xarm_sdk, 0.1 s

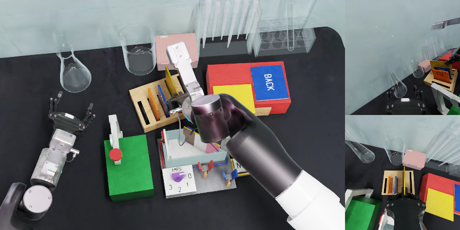R 601 -3 102, 61 20 -77, 32 -95 1, 4. L 579 251 128, 96 -26 -8, -27 -89 -36, 69. Camera 96 35 1084, 42 -2 -91, -4 -100 0
right.set_servo_cartesian([600.7, -2.5, 101.9, 179.6, -39.9, 19.1])
right.set_gripper_position(49)
left.set_servo_cartesian([579.0, 250.6, 128.2, -102.3, -68.3, -93.9])
left.set_gripper_position(850)

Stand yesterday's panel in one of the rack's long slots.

right.set_servo_cartesian([601.0, -1.6, 98.3, 179.7, -39.8, 19.1])
right.set_gripper_position(0)
